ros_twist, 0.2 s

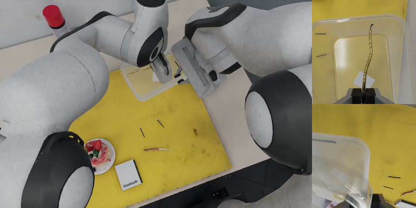R 483 -239 152, 6 67 -74, -96 -17 -24, 12. L 544 -167 182, -4 0 -100, 99 10 -4, 5. Camera 118 -21 918, 37 -13 -92, -34 -94 0

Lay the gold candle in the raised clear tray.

right_twist: {linear: {x: 0.000, y: 0.000, z: 0.000}, angular: {x: 0.00, y: 0.00, z: 0.00}}
right_gripper: {position: 0.000}
left_twist: {linear: {x: 0.003, y: 0.000, z: -0.060}, angular: {x: -0.01, y: 0.01, z: 0.09}}
left_gripper: {position: 0.000}
